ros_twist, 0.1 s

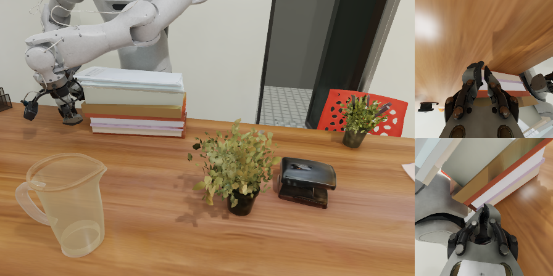R 143 -132 69, 17 95 -27, 85 -28 -46, 0. L 336 -116 54, -19 10 -98, -82 -56 11, 0. Camera 1110 466 498, -86 -12 -50, -16 99 4

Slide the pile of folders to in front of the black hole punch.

right_twist: {linear: {x: -0.024, y: -0.007, z: -0.003}, angular: {x: 0.07, y: -0.91, z: 0.80}}
right_gripper: {position: 0.000}
left_twist: {linear: {x: -0.139, y: -0.018, z: -0.007}, angular: {x: 0.12, y: 0.21, z: -0.86}}
left_gripper: {position: 0.000}
